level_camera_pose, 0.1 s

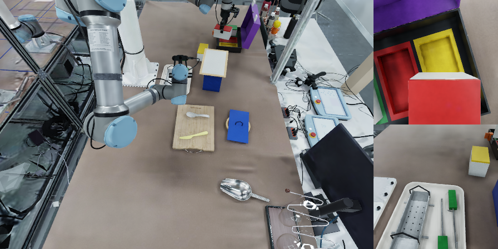R -33 818 928, -2 71 70, 100 1 2, 45. L 301 852 1522, 3 100 2, -39 3 -92, 71. Camera 994, 1 82 57, 100 -1 0
R492705482498571570600501502045 L575713631503600502461503408071

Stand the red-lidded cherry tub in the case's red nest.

R492705482498571570600500502045 L593712646504600500486500401031
